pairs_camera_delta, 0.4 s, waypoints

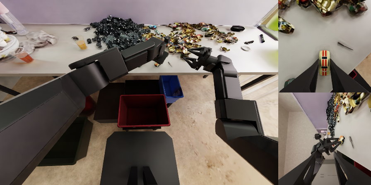R 265 -209 485, -88 -43 22, -2 49 87, 48. L 130 -205 574, 30 9 95, 77 57 -30, 28. Base. Camera 424, 2 -49 -87

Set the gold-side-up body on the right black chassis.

R: position x=+0 y=+0 z=+0 rotation rx=+0.0 ry=+0.0 rz=-0.1 grip=+1 | L: position x=+0 y=+1 z=+0 rotation rx=+0.0 ry=+0.1 rz=+0.3 grip=+18
